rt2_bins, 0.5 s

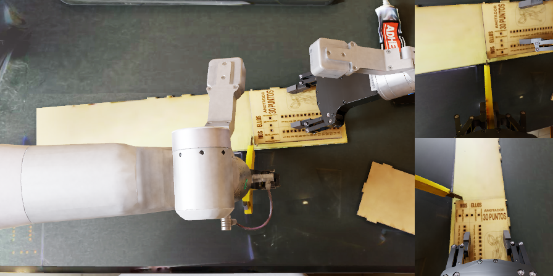R 418 -129 22, -5 72 -70, 100 8 1, 49. L 294 -45 57, 15 -23 -96, 2 -97 24, 10. Camera 140 9 871, 26 0 -97, 0 -100 0

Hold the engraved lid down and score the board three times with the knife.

0 128 128 128 128 128 128 76 109 127 131 128 128 128 255
